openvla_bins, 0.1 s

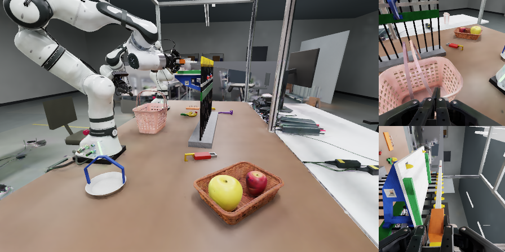R -46 -390 1062, 60 -26 75, -1 -95 -32, 25. L -419 -228 1271, 72 63 -30, -56 27 -79, 0. Camera 454, 0 -95 -32

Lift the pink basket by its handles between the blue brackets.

132 125 124 123 130 119 1 128 128 128 128 128 128 0
